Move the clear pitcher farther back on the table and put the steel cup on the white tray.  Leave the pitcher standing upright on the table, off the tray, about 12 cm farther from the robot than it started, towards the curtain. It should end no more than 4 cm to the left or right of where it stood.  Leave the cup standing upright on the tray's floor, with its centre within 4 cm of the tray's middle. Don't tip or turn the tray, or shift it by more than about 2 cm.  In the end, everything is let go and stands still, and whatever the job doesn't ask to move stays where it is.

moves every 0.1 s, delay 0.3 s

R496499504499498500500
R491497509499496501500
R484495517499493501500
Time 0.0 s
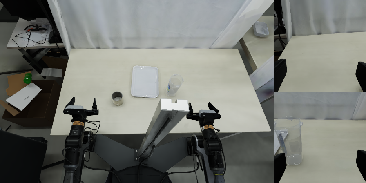C563 R587685326503524597600494499100 L433681330497520598599511501100

R479491523499490502500
R475492529500489502500
R474492532500489503500
R474496534501490503500
R474499535501491503500
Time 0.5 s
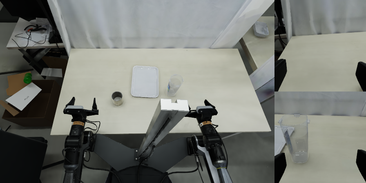C563 R582687331495530595600496507100 L433681330497520598599511501100

R474505535501493503500
R475509535500494503500
R481511531501496502500
R484512526502497501500
R487509519502497500500
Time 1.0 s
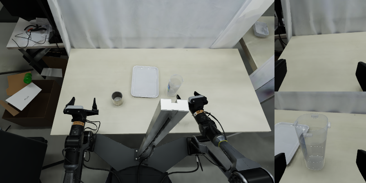C563 R572691344481535592598500520100 L433681330497520598599511501100

R490506515502498500500
R495501510
R497497507
R498496505
R499496504
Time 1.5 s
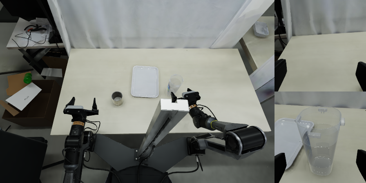C563 R567698351477538590597501524100 L433681330497520598599511501100

R499495504
R499495504
R499496503
R499498502
hold
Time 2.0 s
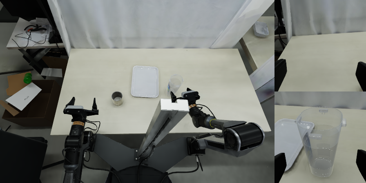C563 R567698352477537590597501524100 L433681330497520598599511501100

hold
hold
hold
R499502505
R498505510
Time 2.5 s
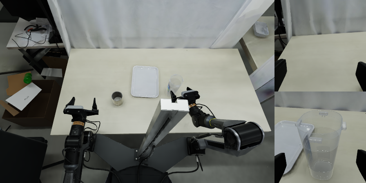C563 R566697353477536591597501524100 L433681330497520598599511501100

R495509519
R493511524
R492511528
R492511529
R493509526501499501495
R494508522501499501495
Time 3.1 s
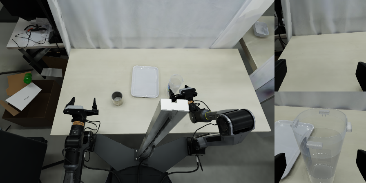C563 R565701359477536590597501524100 L433681330497520598599511501100

R497506515501500501483
R498504510500500500485
R499502505500500500492
R500501502
hold
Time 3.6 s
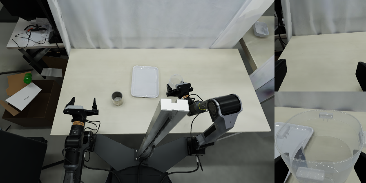C563 R562704369477535591597500525085 L433681330497520598599511501100

hold
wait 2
R501500500500500501495
R501500500500500501495
R501500500500500500492
R500499499500500500492
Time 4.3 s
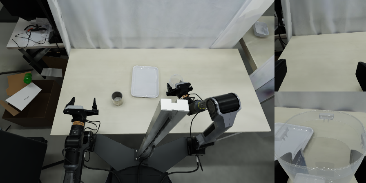C563 R562705370477535591597500525080 L433681330497520598599511501100

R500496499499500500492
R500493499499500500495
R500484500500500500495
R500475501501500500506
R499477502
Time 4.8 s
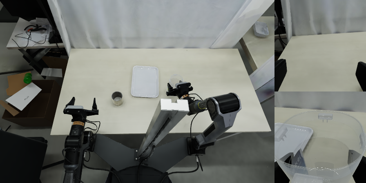C563 R563705370477536591597501524076 L433681330497520598599511501100

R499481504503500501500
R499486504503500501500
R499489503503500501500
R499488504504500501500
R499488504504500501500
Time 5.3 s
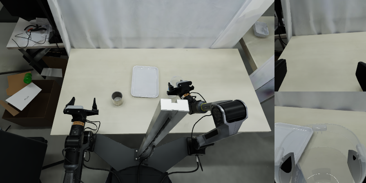C563 R563701369477538589597501524075 L433681330497520598599511501100

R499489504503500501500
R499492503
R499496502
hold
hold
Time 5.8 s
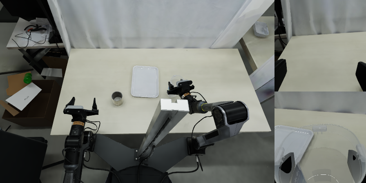C563 R563699370477537590597501524075 L433681330497520598599511501100

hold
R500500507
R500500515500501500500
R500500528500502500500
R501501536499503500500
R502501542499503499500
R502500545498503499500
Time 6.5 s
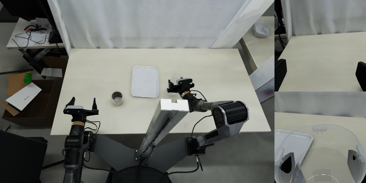C563 R562697373477535591597501524075 L433681330497520598599511501100

R502499545498503499500
R501499544498503500500
R501503538498502500500
R502507532498502500500
R502513521
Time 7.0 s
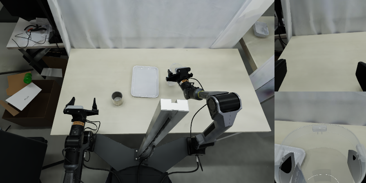C563 R563695391481535592598501520075 L433681330497520598599511501100

R501517513
R501516506
R501513503
R500507502
R500502502
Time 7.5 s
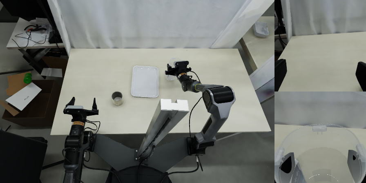C563 R564698402483537591598501518075 L433681330497520598599511501100

R500501502502500500525
R500501502502500500525
R500502501501500500515
R501507498
R501509498
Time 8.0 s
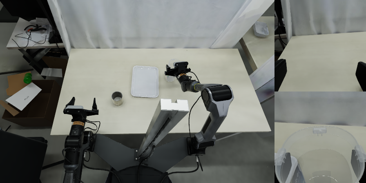C563 R564700403483536592598501518091 L433681330497520598599511501100

R501509498
R501508498
R501506498
R501504498
R501504498
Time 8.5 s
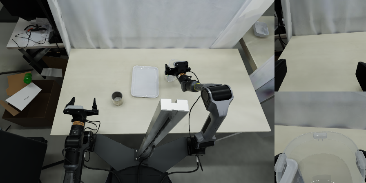C563 R564699403483534592598501518099 L433681330497520598599511501100

R501503498
R501502499
hold
hold
hold
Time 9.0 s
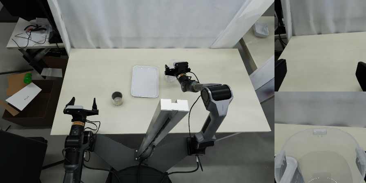C563 R564700403483535592598501518099 L433681330497520598599511501100

R502496489 L504502502497502499500
R504491478 L507503505495504499500
R507480461 L514507509490507498500
R509470450 L519507513487510497500
R512461442502501500500 L527508517484513497500
R514458439 L532511520482515497500
R516458439502502499500 L537517521480515498500
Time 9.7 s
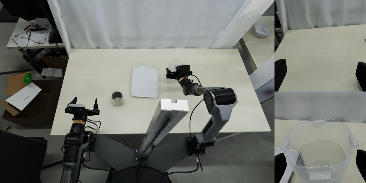C563 R566698394483537591598501517099 L435685331502530595599511495100

R518460440502502499500 L539521521479515499500
R520468441502503499500 L541527519479514500500
R521475441502503499500 L543531517479514501500
R521485441502504498500 L539530513482511501500
R520493441502504498500 L535528510485509502500
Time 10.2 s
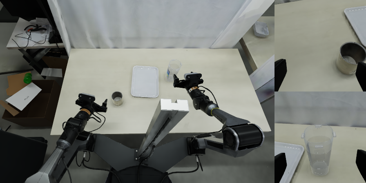C563 R571680369485533593599500516099 L449693337520558579596506471100

R520502444502505498500 L527522508489506501500
R519509447501506498500 L521517506493505501500
R518517451501507498500 L513508505497503500500
R517521455502507498500 L508501505
R514524464501507498500 L505498505
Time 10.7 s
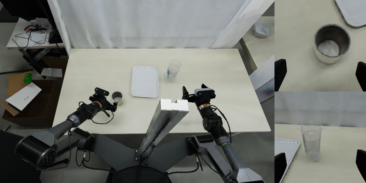C563 R579674344491528596599496510099 L462707339527578557590501457100

R512524472501506498500 L504497504
R508519482500504499500 L504497504
R506515488500503500500 L504497504
R503508493 L503498503
R501503496 L502499502
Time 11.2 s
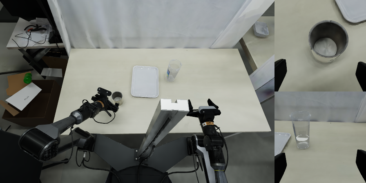C563 R585682328501524597600493501099 L463708340527579555590500456100

hold
hold
hold
hold
hold
